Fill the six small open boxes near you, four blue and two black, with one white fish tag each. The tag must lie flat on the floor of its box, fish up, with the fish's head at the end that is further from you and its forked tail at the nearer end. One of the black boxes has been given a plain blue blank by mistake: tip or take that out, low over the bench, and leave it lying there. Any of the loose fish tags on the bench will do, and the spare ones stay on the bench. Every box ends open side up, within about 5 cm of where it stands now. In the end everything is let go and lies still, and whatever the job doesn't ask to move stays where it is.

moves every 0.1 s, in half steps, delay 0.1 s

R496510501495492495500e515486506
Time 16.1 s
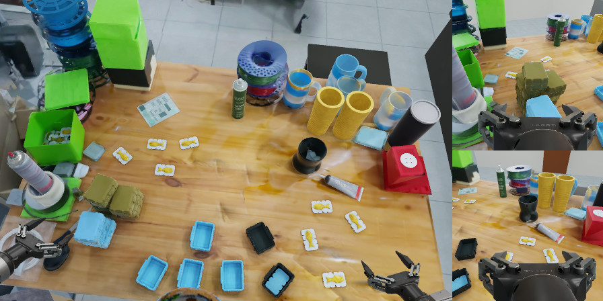C561 R609750308477557579596500528103e588721169 L380753328538559571589498455104e375720187

R486540498481470480500e550450523
R476576489465446467500e588414548
R474598473454434464500e599404571
R479596465455438470500e586418579
R490566471469458482500e555448557
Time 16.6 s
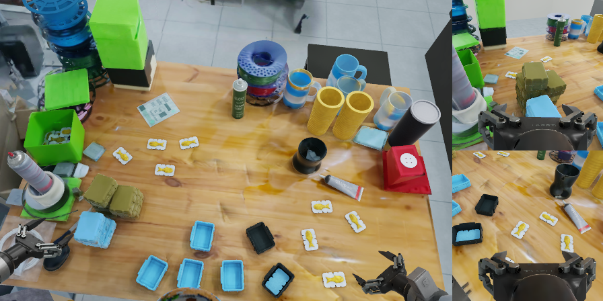C561 R604766304467581549575491565103e603708178 L380753328538559571589498455104e375720187

R498528486487484494500e520480523
R503506495
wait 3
R498502500e500502500
R489506508500496502500e505506505
R474512516503492504500e510512515
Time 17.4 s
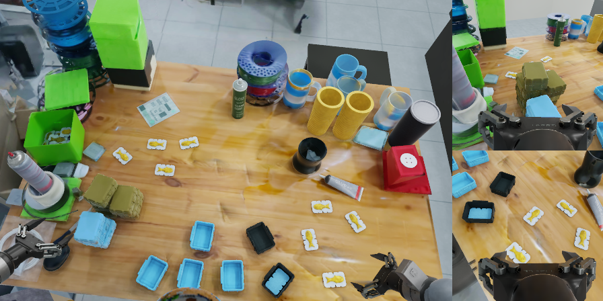C561 R603772302466586537566494575103e609703185 L380753328538559571589498455104e375720187

R461518524503488506500e515516522
R450522529503484506500e519520532
R440524535505482505500e524522539
R433524538505478507500e525522545
R424524535503474508500e528522555
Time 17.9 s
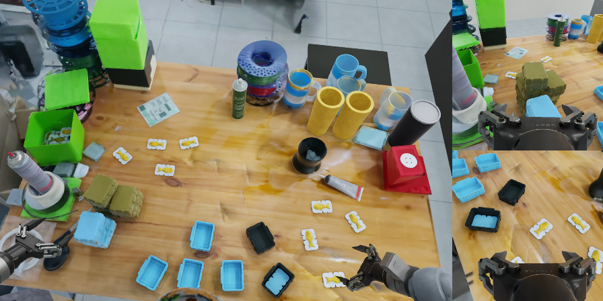C561 R591777308457583534556495583103e613707193 L380753328538559571589498455104e375720187

R422524535503474506500e529518561
R422524533505472503500e529510564
R423524529504470501500e528502569
R428524522502468500500e527494573
R437522515501468496500e525486573
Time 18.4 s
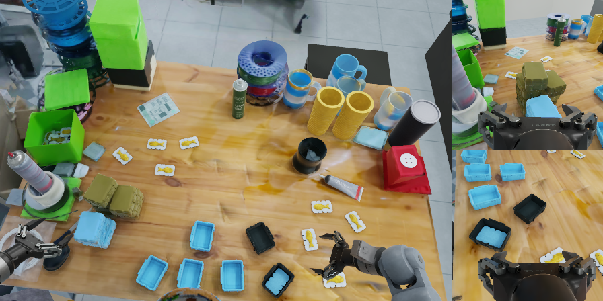C561 R570784316446581523532495594103e621709208 L380753328538559571589498455104e375720187

R451522509501470494500e522476570
R464522501499472492500e518464566
R481522495498474488500e515454561
R499522490498476486500e510446553
R514520484498478484500e505442546
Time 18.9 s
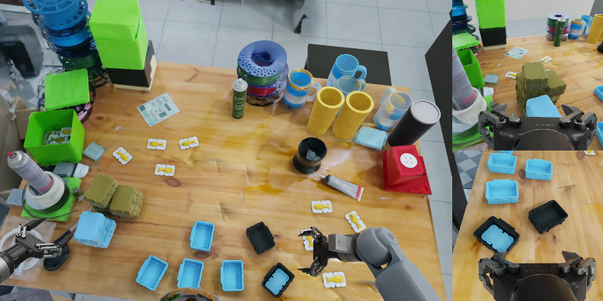C561 R561790316447585509506494600103e625701225 L380753328538559571589498455104e375720187

R529520478495482482500e501438536
R544512480497484482500e496424531
R564506481497488480500e493420521
R571504476497494480500e489430508
R573500473497496482500e488434500
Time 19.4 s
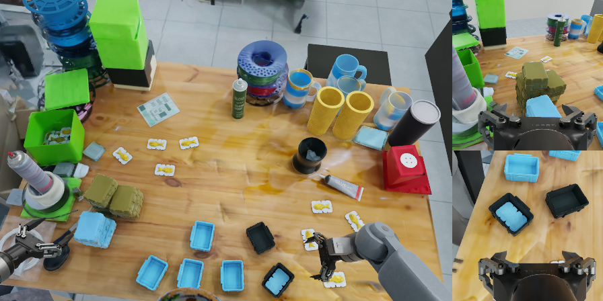C561 R571794310461592499491497600103e625684233 L380753328538559571589498455104e375720187

R573496471498498484500e485438494
R573492473498500484500e484444490
R569490472496502486500e484452486
R563488475498504488500e486458484
R555490476499504490500e485464482
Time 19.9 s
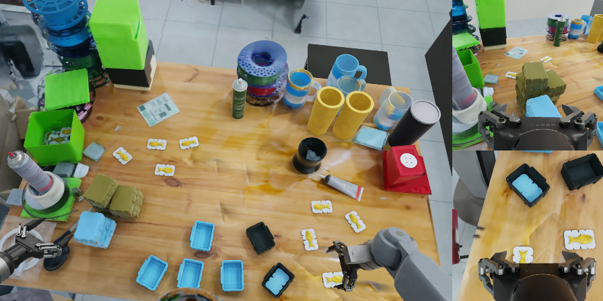C561 R588793303473596496490502599103e621670231 L380753328538559571589498455104e375720187

R542490480499504492500e488472486
R532492485e490480487
R519496493e495488493
R510498499e497496496
R504498499
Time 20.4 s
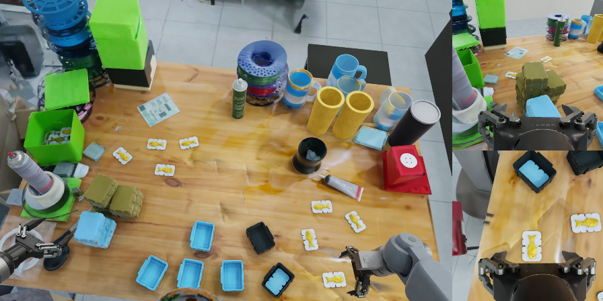C561 R596791299477597496492503600103e619665228 L380753328538559571589498455104e375720187

hold
hold
hold
R502510500500500498460
R502524500500500498460
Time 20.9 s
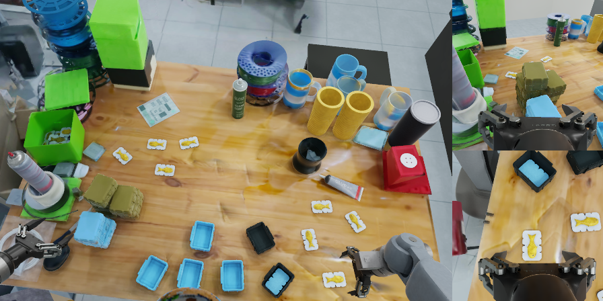C561 R597792299478597496492503600098e619665228 L380753328538559571589498455104e375720187

R496530499500500502460
R498530500500500502460
R502530498500500500472
R500530500500502500484
R500518500500502500495
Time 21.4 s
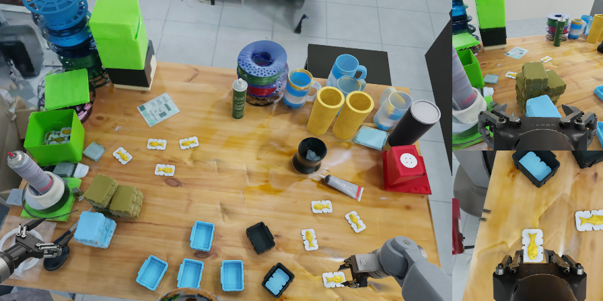C561 R597798299478597496491502600039e621669229 L380753328538559571589498455104e375720187

R500516500
R502520500
R500520498
R500516500
R500514500
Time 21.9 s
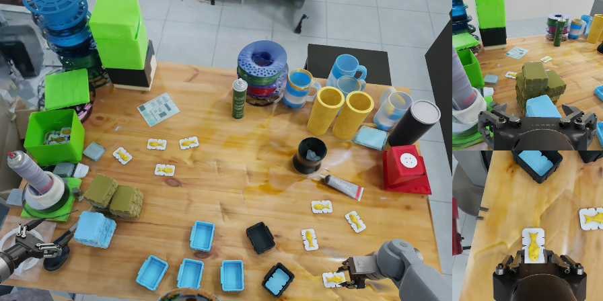C561 R597803298478597496492502600034e622673229 L380753328538559571589498455104e375720187

R500512500
R500508502
R500504502500500500465
R500502502500500500465
R500502500500500500478
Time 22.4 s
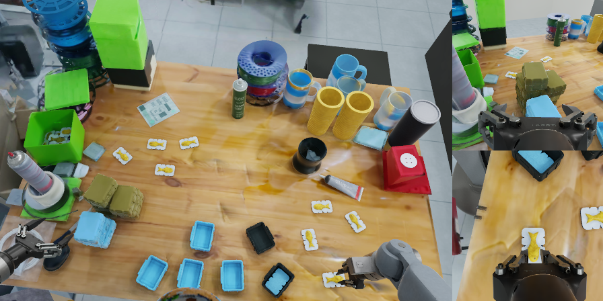C561 R597805299478597496492502600021e623675230 L380753328538559571589498455104e375720187

R500502500500500500480
R500502500500500500480
R500502498500500500480
R500496498
R500490500
R498480500
R498472500
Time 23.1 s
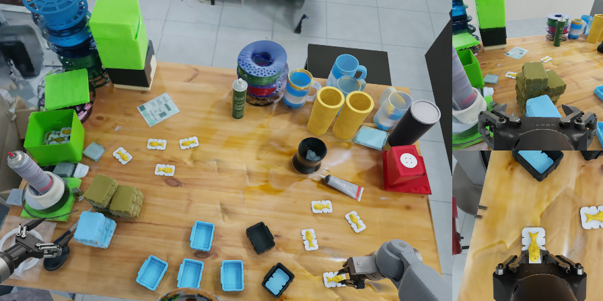C561 R597804299478598496492502600020e623674230 L380753328538559571589498455104e375720187

R498482500
R498482498
R498476498
R500482500
R498496498
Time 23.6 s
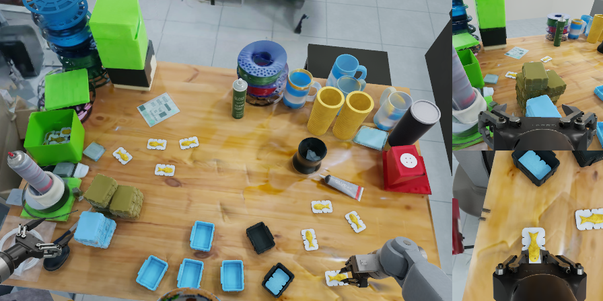C561 R597798299478598496492502600020e621669229 L380753328538559571589498455104e375720187

R496500499
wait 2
R498498500e500500502
R500494502498498498490e499496506
R505488505497492494490e496486513
R509482509499488492490e493478519
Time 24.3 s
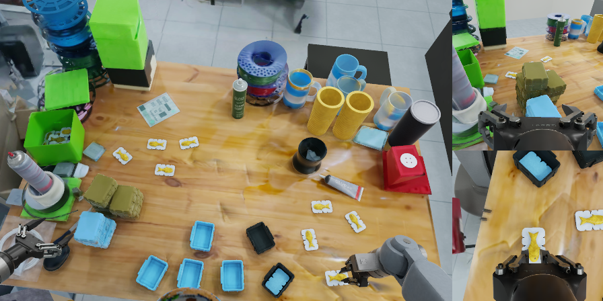C561 R597797299479598495490503599020e620668230 L380753328538559571589498455104e375720187

R510476511498484488490e489472524
R504474514496480486490e489468534
R497472519496474486490e486466544
R491474521494470487490e483466553
R479476525494466487490e480468561
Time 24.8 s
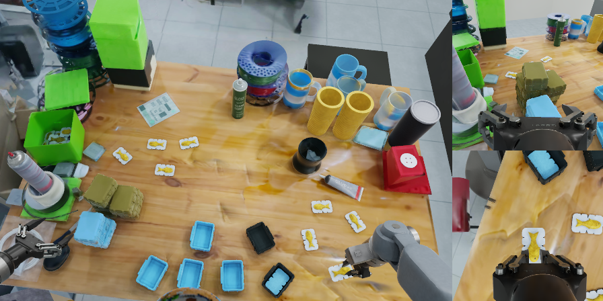C561 R599790303492599490473507596020e618661239 L380753328538559571589498455104e375720187

R466480529494462487490e480472572
R450484531492458487490e477480580
R436492531490456489490e474488589
R419500530489452493490e471496595
R404508524489450495490e469506597
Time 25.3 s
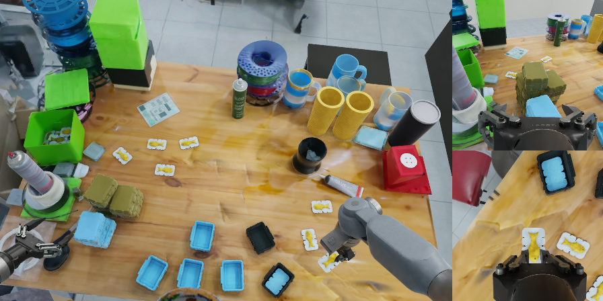C561 R587785312508598484442518579020e612655258 L380753328538559571589498455104e375720187

R389516518490450499490e469518597
R376522510490450503490e467528598
R369524501491450505490e465538596
R363524487489450510490e464548590
R360524480490454514490e465554584
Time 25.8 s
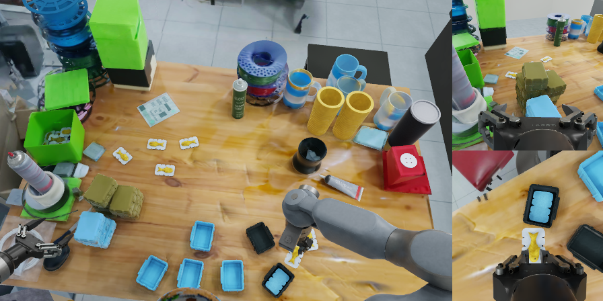C561 R557789316515597482413522544020e603661283 L380753328538559571589498455104e375720187

R363520473492458513490e466558576
R370516466492462515490e467562567
R377512461492466517490e469560555
R392506463494470517490e472556546
R406502463494474515490e475550538
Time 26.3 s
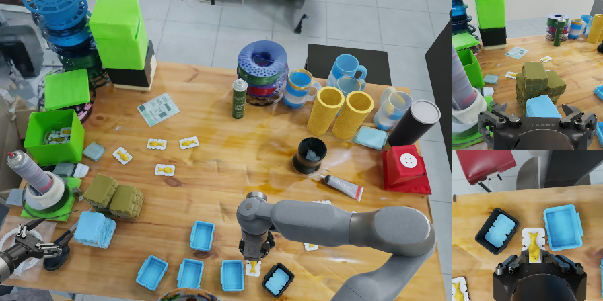C561 R524793310509598480401511510020e595675300 L380753328538559571589498455104e375720187

R425500468496482513490e478542529
R446500475497488508490e485532520
R470500486499492504490e492520511
R487500494e497508505
R497500496
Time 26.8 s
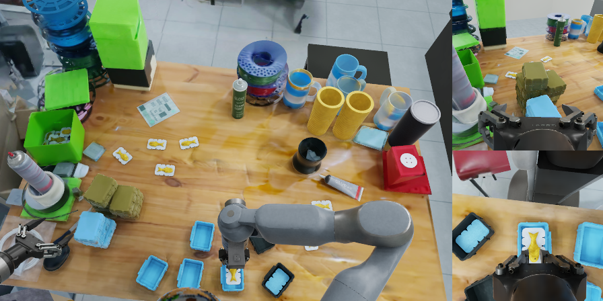C561 R510793304504598478400503497020e590684306 L380753328538559571589498455104e375720187

hold
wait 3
R499512496
R501524494
R501518492
R501518496
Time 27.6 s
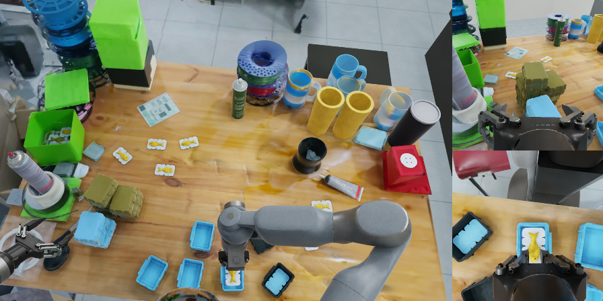C561 R510795303504598478400503496020e590685307 L380753328538559571589498455104e375720187

R500524500
R502530498e491504507
R500530500e491504507
R502524502
R500518502
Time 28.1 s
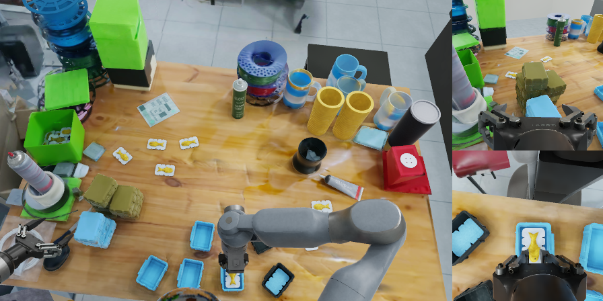C561 R510801303504598478400503496020e589687308 L380753328538559571589498455104e375720187

R500512502
R500508502
R500506502500502500514
R500504502500502500509
R500502502500502500507
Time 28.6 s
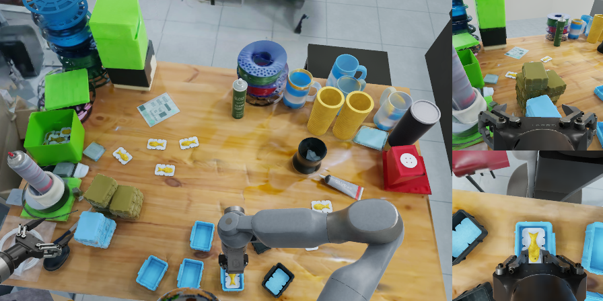C561 R510804303504598478400503496024e588689309 L380753328538559571589498455104e375720187

hold
hold
hold
R500496500
R502488500
R502478502
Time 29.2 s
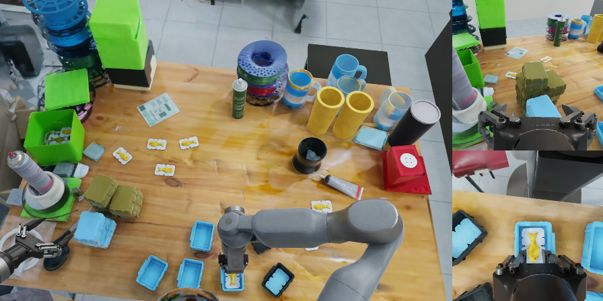C561 R510803303504597478400503497028e588689309 L380753328538559571589498455104e375720187

R500472502
R498480500
R498480500
R500474500
R500480502
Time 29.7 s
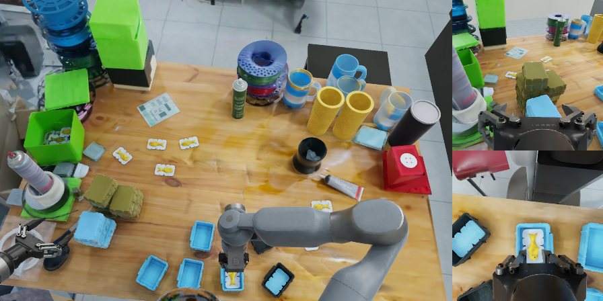C561 R510798303504597478400503497028e589686308 L380753328538559571589498455104e375720187

R500480500
R502474498
R500480502
R500480502500500500506e497472494
R500474500500500500506e497466494
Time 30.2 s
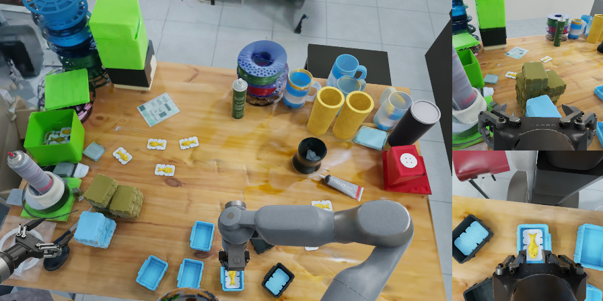C561 R510793303503597478400503498029e590682306 L380753328538559571589498455104e375720187

R500482502
R500494498
hold
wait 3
R505502507502500502500e503496495
R521508531508500501500e512486486
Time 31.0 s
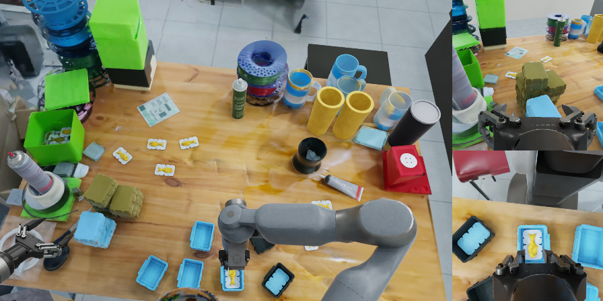C561 R510790303503598478400503497033e590678305 L380753328538559571589498455104e375720187

R546514564516502500500e523476475
R567514589524504501500e533464461
R590512604529504502500e541456446
R610506606530502500500e545454435
R627500599528500498500e546456427
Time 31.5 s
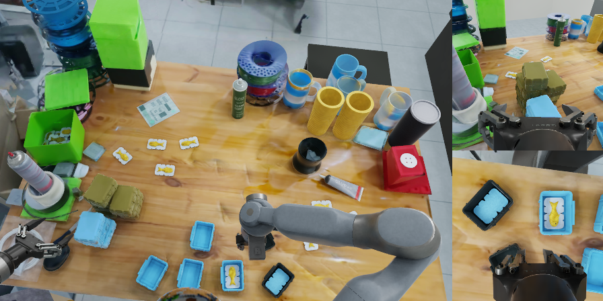C561 R525794323502600498400502497033e597671296 L380753328538559571589498455104e375720187

R633494582526496498500e547460421
R638492563522496499500e546466415
R632492536516496500500e542474413
R623496515512494498500e539482418
R608500495506494499500e534492424
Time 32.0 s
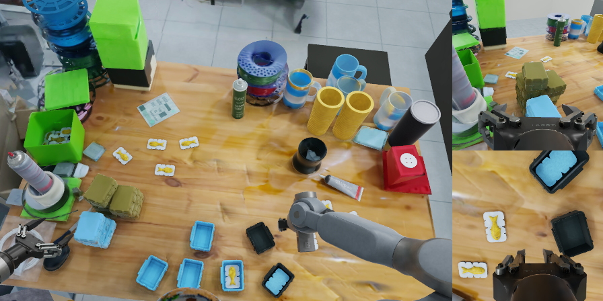C561 R558792339502598518400503491033e608662276 L380753328538559571589498455104e375720187

R590506481502496500500e529498433
R570508480500496502500e522502444
R549508479e516504459
R531504488500500500500e510502474
R511502494e505502489
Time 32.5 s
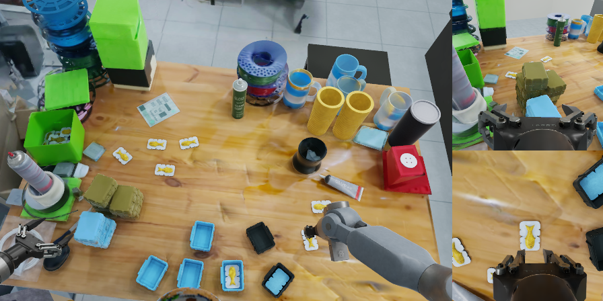C561 R577794335500598520401503487033e614661262 L380753328538559571589498455104e375720187

hold
hold
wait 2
R502512500
R502524502
R500518500e484486527
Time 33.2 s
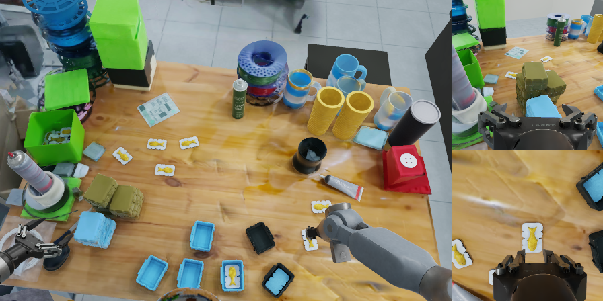C561 R578796334500598520401503487033e614662261 L380753328538559571589498455104e375720187

R500518502e480480531
R504522501
R504520497
R502518500
R501520504e489498524
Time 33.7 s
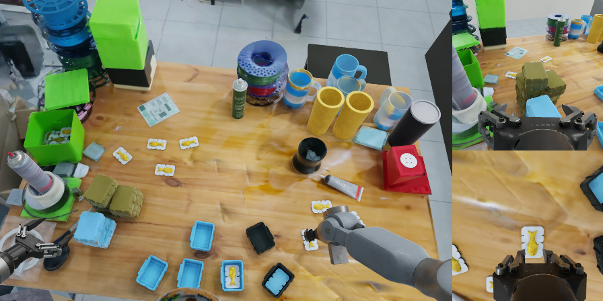C561 R578800334500598520401503487033e612661267 L380753328538559571589498455104e375720187

R502520502e487496524
R504516499
R502516500
R500512500
R500508502
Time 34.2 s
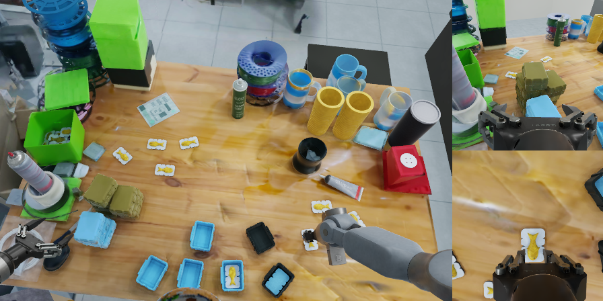C561 R578805334500598520401503487033e611661270 L380753328538559571589498455104e375720187

R503504504500500500466
R503502504500500500466
R500502500500500500478
R500502500500500500481
R500502500500500500481
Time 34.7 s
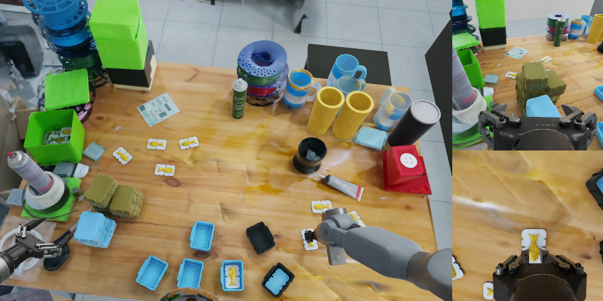C561 R578805334500598520401503487020e611661271 L380753328538559571589498455104e375720187

R500502500500500500481
R500496500
R500490500
R500478500
R498472500
R498470500e490474489
R500470500e487470492
R500482500
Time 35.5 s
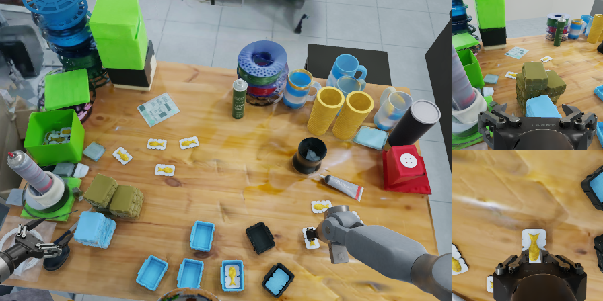C561 R578799334500598520401502487020e610658268 L380753328538559571589498455104e375720187

R500494500
hold
hold
hold
R495498507502500498490e497498507
R488492528505500495490e490496518
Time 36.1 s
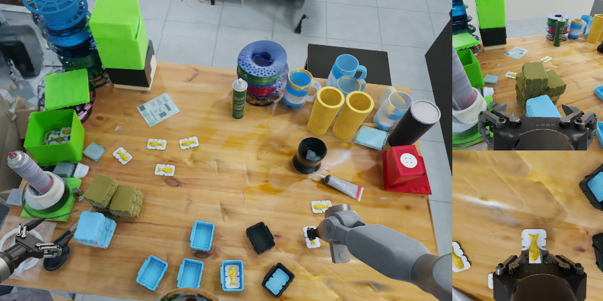C561 R578798335500598520401503487020e609656269 L380753328538559571589498455104e375720187

R472486557511500494490e481496535
R455480579515500494490e473498550
R434476592519502491490e465502566
R411476596521504493490e454508577
R383480585518506497490e447518584
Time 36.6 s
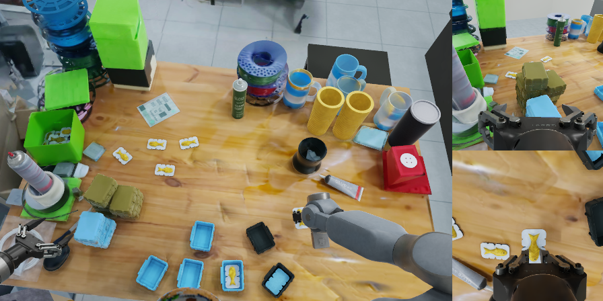C561 R566793352507594532401511490020e602656280 L380753328538559571589498455104e375720187

R361486570514508500490e442528589
R339490547510510503490e434538592
R328498514505512507490e432548589
R324504483499514510490e429556583
R328508454491514509490e428562575
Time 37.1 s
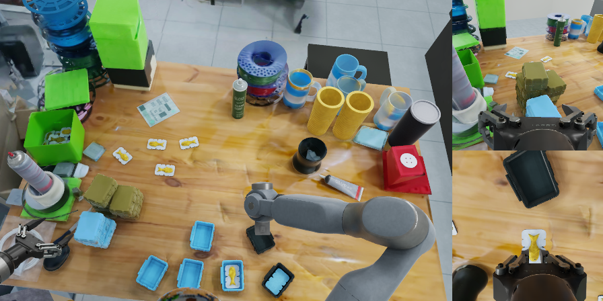C561 R528790364510591540400509502020e586664302 L380753328538559571589498455104e375720187

R336508428485514510490e429566567
R354506414481514511490e435564554
R376502409479512509490e441560543
R401496415481510507490e452552531
R428494432484508504490e465538521
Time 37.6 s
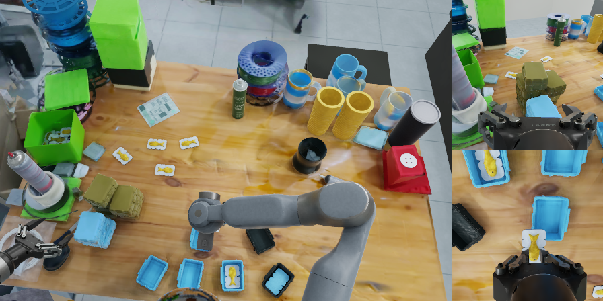C561 R491791343507597525401504514020e569679317 L380753328538559571589498455104e375720187

R458496460490504503490e479524511
R484500488e494510503
hold
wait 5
R500512498
R499522496
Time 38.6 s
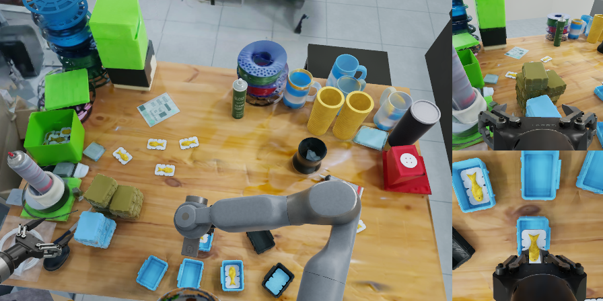C561 R484791336506598519401503517020e565684320 L380753328538559571589498455104e375720187

R501528494
R501528496
R502530498
R500530498
R500528498
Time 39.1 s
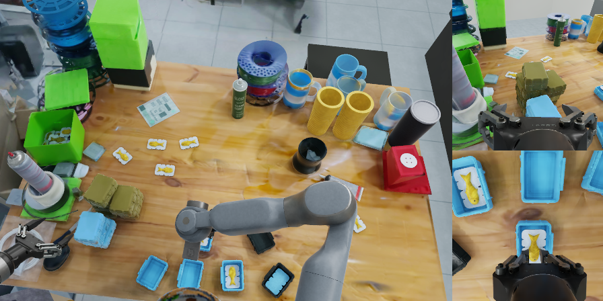C561 R484798335506598519401503517020e564688320 L380753328538559571589498455104e375720187

R500528500
R500524502
R500518500
R500510500e504520501
R500508500e506522499
